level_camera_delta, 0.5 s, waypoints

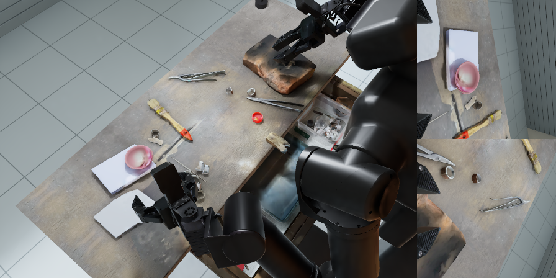R 219 906 929, -67 74 9, 6 -6 100, 42. L -134 881 442, -45 58 67, 82 -1 57, 103. Camera 1026, 0 83 55, 100 0 0

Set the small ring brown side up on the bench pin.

R359562444499455454499
